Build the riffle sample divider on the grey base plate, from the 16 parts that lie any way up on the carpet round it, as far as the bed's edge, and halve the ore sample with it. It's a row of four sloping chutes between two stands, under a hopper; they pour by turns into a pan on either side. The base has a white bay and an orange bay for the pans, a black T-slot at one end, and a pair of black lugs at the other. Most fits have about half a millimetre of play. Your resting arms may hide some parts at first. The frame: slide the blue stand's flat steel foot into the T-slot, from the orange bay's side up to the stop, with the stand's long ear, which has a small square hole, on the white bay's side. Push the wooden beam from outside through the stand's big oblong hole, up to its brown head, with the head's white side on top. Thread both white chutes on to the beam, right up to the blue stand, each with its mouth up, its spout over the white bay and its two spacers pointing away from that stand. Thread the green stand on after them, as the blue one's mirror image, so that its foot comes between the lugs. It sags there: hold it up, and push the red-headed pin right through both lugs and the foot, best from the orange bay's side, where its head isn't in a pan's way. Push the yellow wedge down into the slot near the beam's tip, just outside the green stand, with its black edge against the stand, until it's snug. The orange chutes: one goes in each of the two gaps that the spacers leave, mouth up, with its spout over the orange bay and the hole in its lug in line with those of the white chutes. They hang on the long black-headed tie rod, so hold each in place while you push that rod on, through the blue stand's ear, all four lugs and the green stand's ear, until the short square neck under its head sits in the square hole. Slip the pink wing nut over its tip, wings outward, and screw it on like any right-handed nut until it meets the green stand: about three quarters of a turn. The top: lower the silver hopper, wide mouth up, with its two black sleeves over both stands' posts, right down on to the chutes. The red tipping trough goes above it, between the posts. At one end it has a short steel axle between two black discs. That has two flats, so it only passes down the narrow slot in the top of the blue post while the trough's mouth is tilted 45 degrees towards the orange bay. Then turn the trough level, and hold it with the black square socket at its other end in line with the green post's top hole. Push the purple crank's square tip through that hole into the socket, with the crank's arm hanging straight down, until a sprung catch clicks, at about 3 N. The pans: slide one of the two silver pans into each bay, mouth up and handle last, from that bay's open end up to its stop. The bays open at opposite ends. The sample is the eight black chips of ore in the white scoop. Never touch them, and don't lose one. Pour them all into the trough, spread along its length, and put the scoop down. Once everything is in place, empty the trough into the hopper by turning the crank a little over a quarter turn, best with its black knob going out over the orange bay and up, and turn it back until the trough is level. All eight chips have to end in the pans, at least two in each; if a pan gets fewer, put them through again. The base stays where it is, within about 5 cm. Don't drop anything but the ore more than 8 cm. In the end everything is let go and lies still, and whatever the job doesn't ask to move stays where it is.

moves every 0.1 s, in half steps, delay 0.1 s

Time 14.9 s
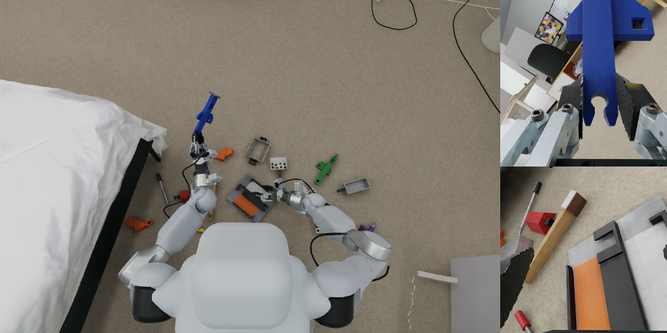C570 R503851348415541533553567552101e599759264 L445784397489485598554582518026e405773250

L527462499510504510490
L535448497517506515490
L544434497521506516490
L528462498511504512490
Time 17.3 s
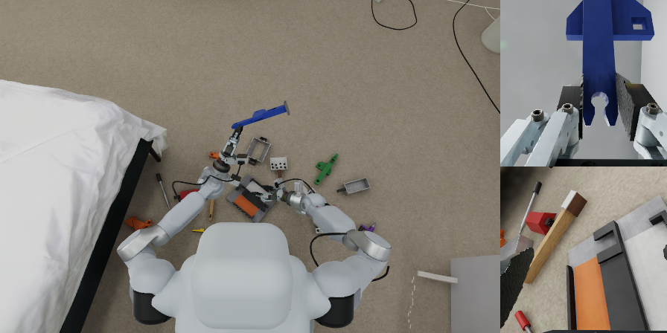C570 R503851348415541533553567552101e599759264 L493733376541429557514567573026e403768267

L519492482508504506490
L520490481508504506490
L519492482508504506490
L516494485507502504490
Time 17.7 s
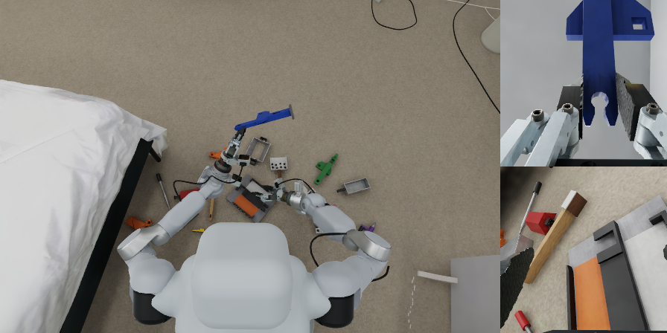C570 R503851348415541533553567552101e599759264 L496732373546428552513563576026e403768267

L513494488506502503490e507504496
L513498490504502504490e507506496
L509496492503502503490
L509496492504502502490
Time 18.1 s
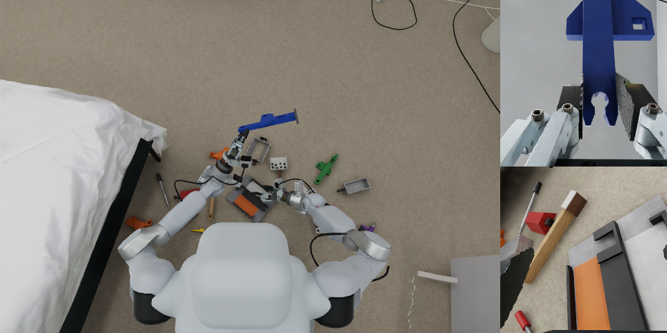C570 R503851348415541533553567552101e599759264 L498731371548427549512561578026e404768268

L507496493
L504498496
hold
hold
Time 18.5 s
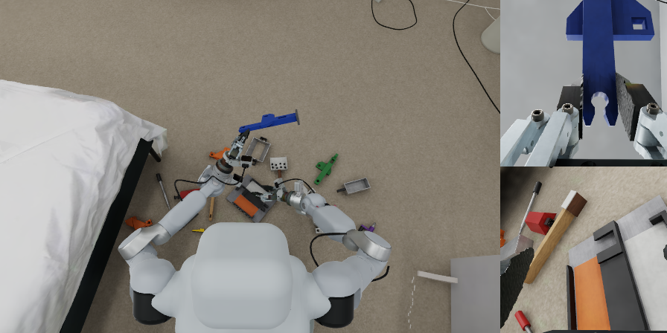C570 R503851348415541533553567552101e599759264 L499730370549427547513560579026e404767269

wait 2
L525494477511506509490
L545486457522510518490
L535488467518508516490
L531496468518508516490
L541500453525512520490
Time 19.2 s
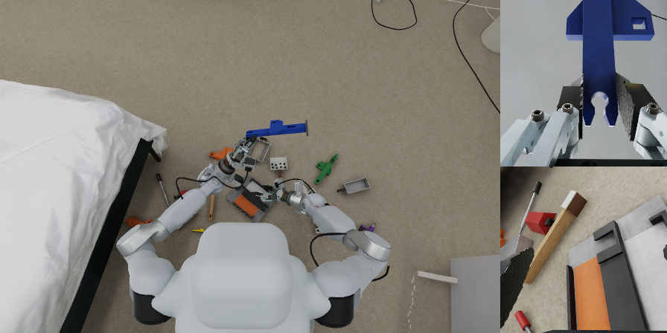C570 R503851348415541533553567552101e599759264 L507728362561428534511550586026e402765272

L544506447528514523490
L537514451528514523490
L531522451526514525490e490486518
L530528453526514525490e491484517
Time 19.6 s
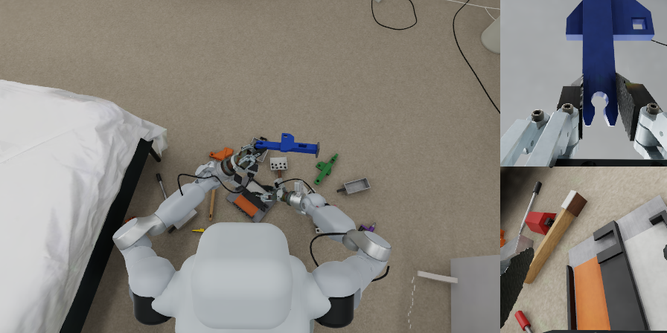C570 R503851348415541533553567552101e599759264 L516731350575435511514533593026e400761277

L524534455525514523490
L521540455525514526490
L517550457525514526490
L514552457525514526490
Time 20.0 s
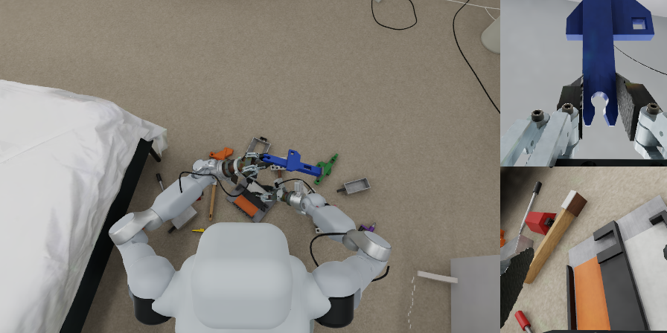C570 R503851348415541533553567552101e599759264 L521739339586450491520517596026e398758280

L506532478514506515490
L502532479514508515490
L505548465519512523490
L500560465522514529490
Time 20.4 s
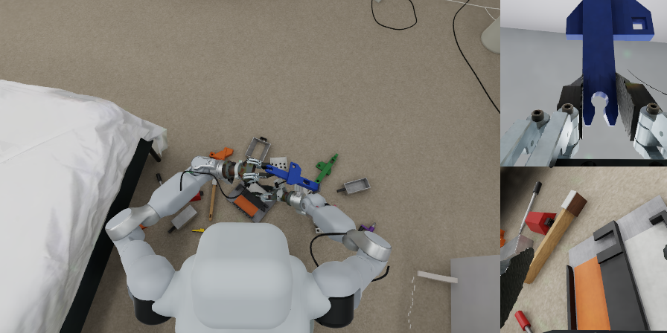C570 R503851348415541533553567552101e599759264 L523749332591466478526508596026e395754284

L495558466523514527490
L488558470522514526490
L481560474521514527490
L472562479519514529490
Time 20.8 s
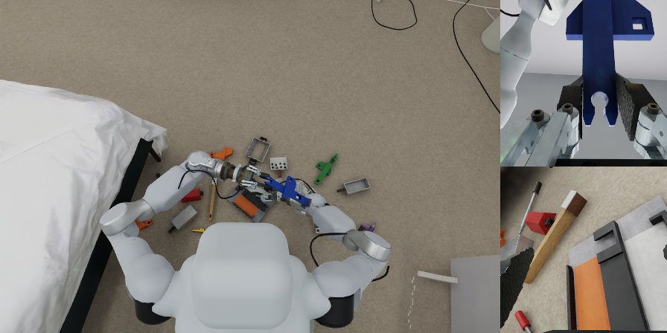C570 R503851348415541533553567552101e599759264 L520762325593490465535498594026e392748287

L466560485519512529490
L478538494512508519490
L473534498509508516490
L463548499514508520490e484464518
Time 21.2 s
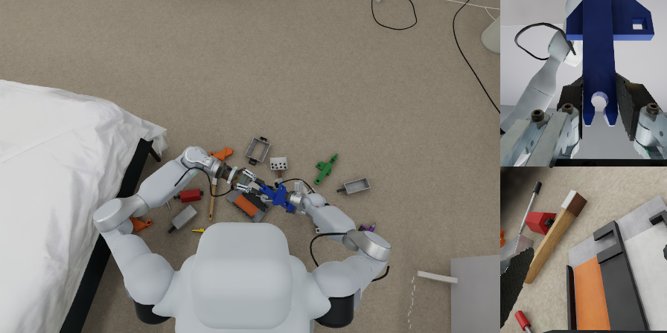C570 R503851348415541533553567552101e599759264 L515772322590509457544494590026e389743289

L462546503511506520490e481462515
L459544506511506520490
L453548506512506522490
L449550510511506523490
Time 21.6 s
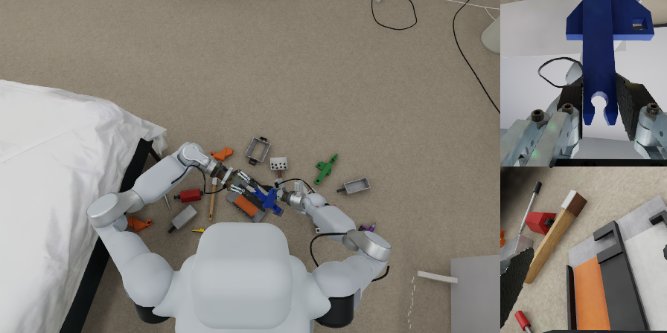C570 R503851348415541533553567552101e599759264 L506782322585527454549493587026e386737292

L449550510509506521490
L449550510512506522490e488464514
L446552510511506523490e487460515
L447550511511506523490
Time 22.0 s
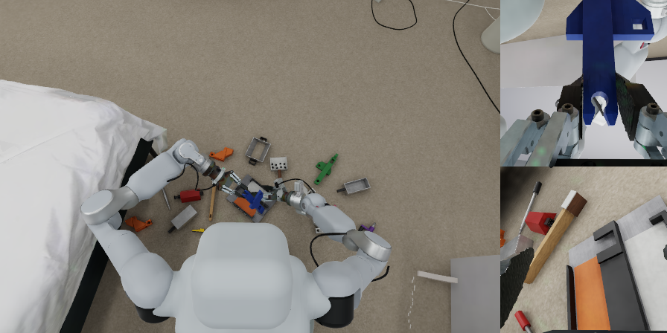C570 R503851348415541533553567552101e599759264 L495793324576544452555495583026e384732293

L447550511512506522490
L446550510512506522490
L450550511511506523490e497468517
L452552513511506523490e502464523
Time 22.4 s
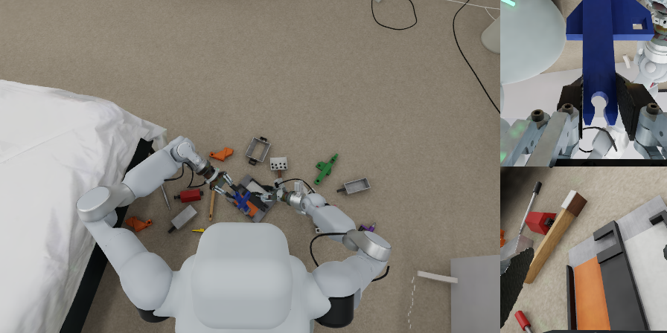C570 R503851348415541533553567552101e599759264 L485804325565559453560497580026e383727295

L449554518512508522490
L470532512505504511490
L494528528503500506490
L503538547503502506490e543488545
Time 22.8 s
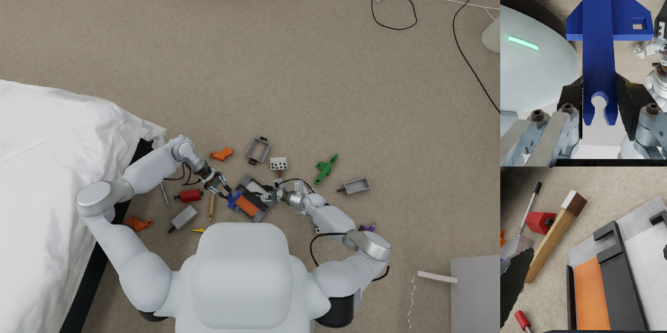C570 R503851348415541533553567552101e599759264 L479812328557568454563499577026e385723299

L503542552503500506490e548484551
L496534545504498507490
L498530535
L505524528
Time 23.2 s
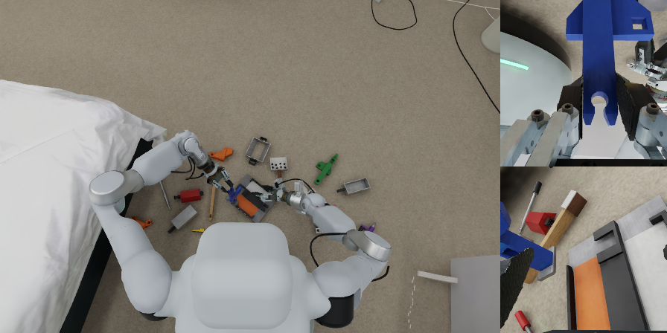C570 R503851348415541533553567552101e599759264 L480819337554571455564499577026e393722306

L505522523e531498523
L504520518e528494521
L501516518
L501512516
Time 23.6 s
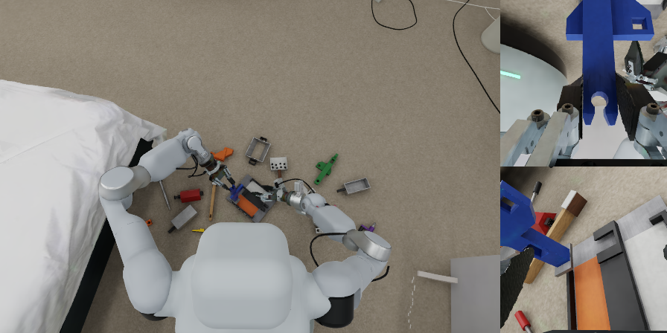C570 R503851348415541533553567552101e599759264 L481822340554571455564500577026e397723309

L502512514
L503512511
L503512511
L501508510
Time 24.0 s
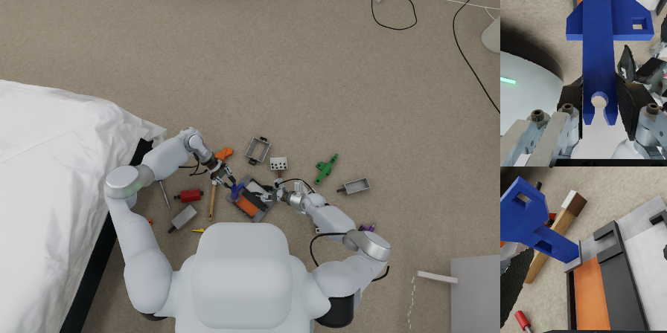C570 R503851348415541533553567552101e599759264 L482824342554571455564500577026e400724311

L500504506e510494507
Le507492507
L497502503
hold
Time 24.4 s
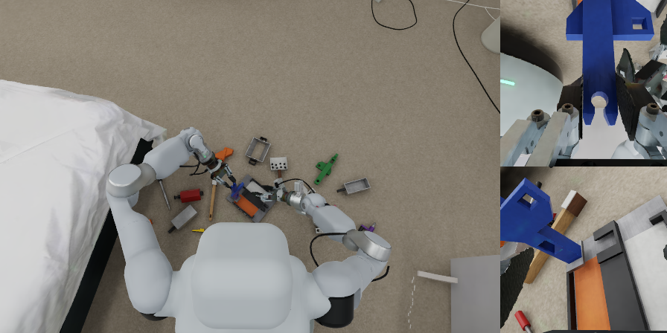C570 R503851348415541533553567552101e599759264 L482825342554571455564500577026e402724312

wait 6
L501512504
L501524507
L501520501
L501514501
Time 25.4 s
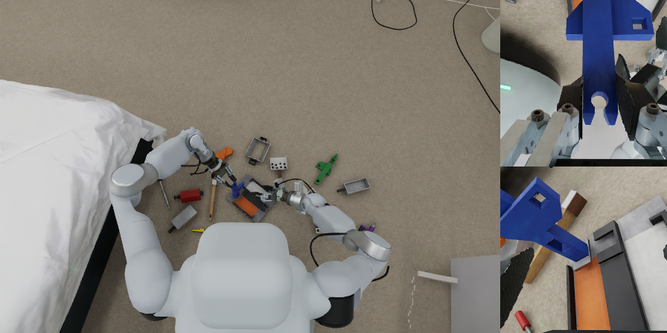C570 R503851348415541533553567552101e599759264 L482828343555571455564499577026e403725312

L504512507501500501490
L507508507
L507504507
L508502509
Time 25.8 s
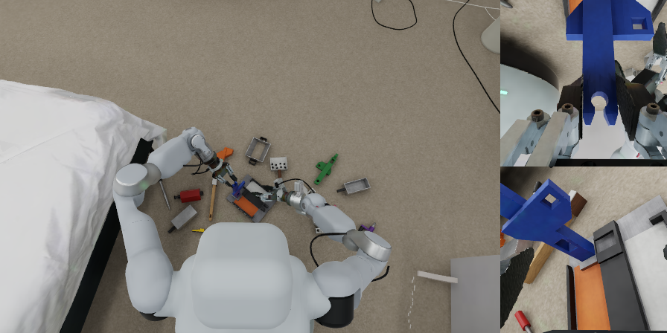C570 R503851348415541533553567552101e599759264 L483829345554572456563499577026e406726313

L510502507
L508502509
L508502509
L506502506
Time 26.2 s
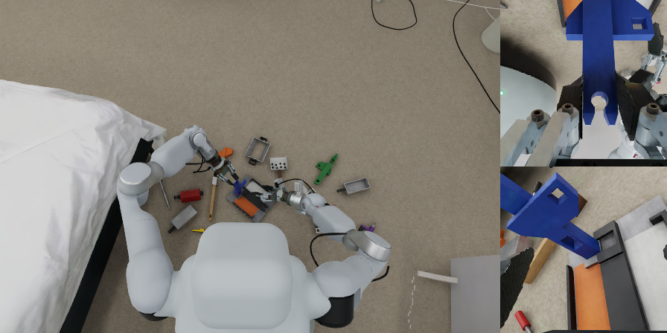C570 R503851348415541533553567552101e599759264 L485829347554571456564499577026e408726314

hold
hold
hold
L503502503500502500490
L506502506500506500490
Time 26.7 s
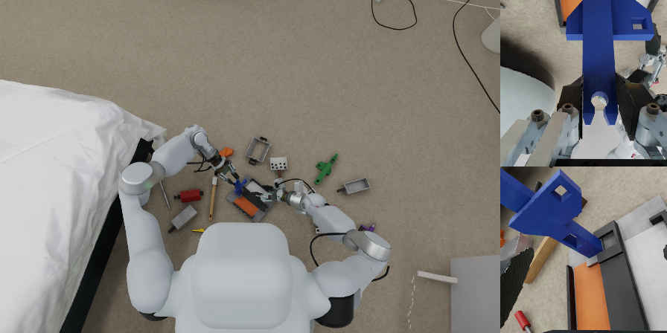C570 R503851348415541533553567552101e599759264 L485829348554571455564499577026e409727314

L508502509500502500490
L507502510500496500490
L507502510
L508502509
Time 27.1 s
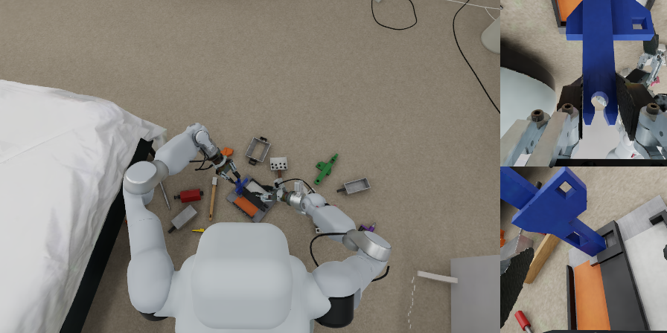C570 R503851348415541533553567552101e599759264 L487829349554571455564499577026e412727315

L508502509
L505502509
L505502509
L505502509500498500490
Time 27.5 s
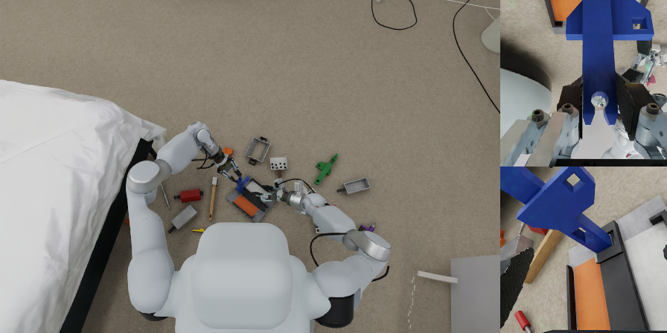C570 R503851348415541533553567552101e599759264 L488829351554571455564499577026e414728316

L507502507
L507502507500502500490
L504502504
L501502504
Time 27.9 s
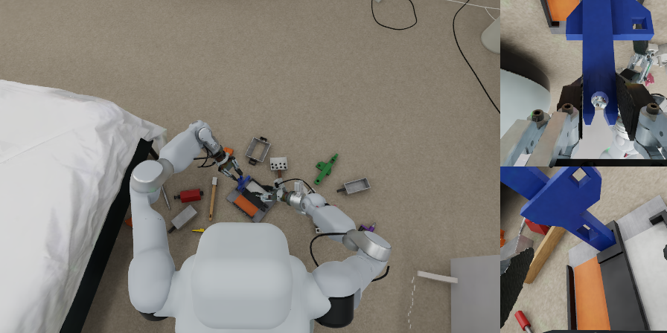C570 R503851348415541533553567552101e599759264 L489829352554571455565499576026e417728316

hold
hold
hold
L501502501500498500526
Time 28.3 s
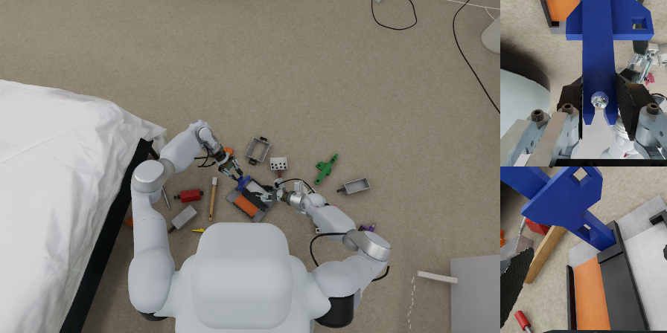C570 R503851348415541533553567552101e599759264 L489829352554571455565499576026e417729316

L501502501500498500526
L499500499500500500520
L499500499500500500506
hold
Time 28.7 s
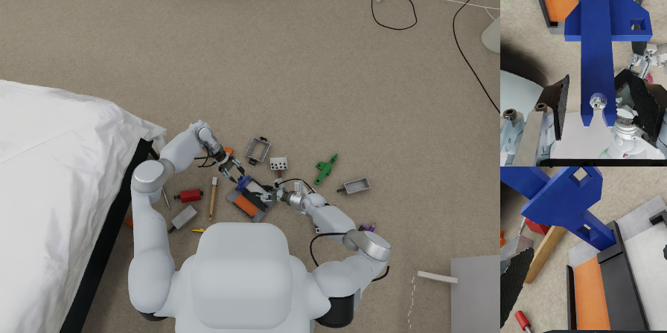C570 R503851348415541533553567552101e600759264 L489829352554571455564499577050e417728316

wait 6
R482486481506494500500 L493482507
R461472462510486499500 L487464512
R449464449511482500500 L483454517
R467476468507490502500 L491470508
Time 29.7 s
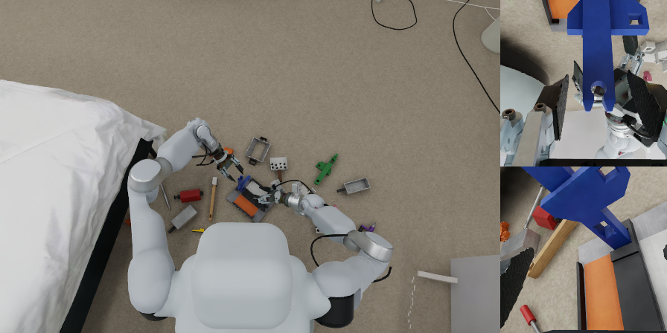C570 R498847342413540529549564559101e601758263 L487824354554571455564499577050e414726316

R470478468507490499500 L490484504498492504540
R463474458509486497500 L486488502496484507540
R449462449511482500500 L479488504498482507540
R467476468507488502500 L489492500498490504522
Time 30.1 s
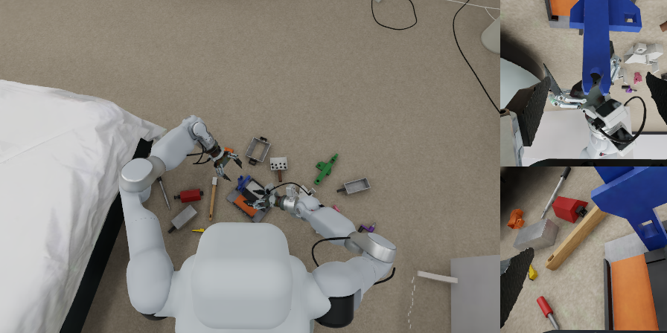C570 R490842335411539524544559567101e603757262 L484821356556573460556503583091e409723315

R471476470507490502500 L493504493498490504510
R461470462510486499500 L492512491496482507500
R449460452513482499500 L483518488496478510500
R467472471508488500500e500502492 L492510491497488506500e482486495
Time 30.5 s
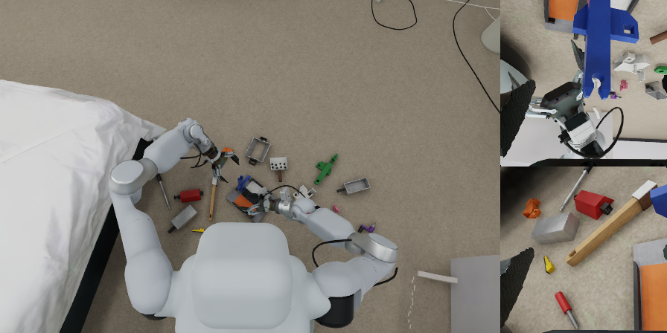C570 R483838327409538518538555575101e604756262 L482823356557575467544506590101e403721313

R471474472506490500500e502504490 L495510489496490504500e486486497
R463470461508488500500 L490514496498482507500
R450460451511484500500 L485518493497478508500
R470476468506490500500 L492510488496488504500
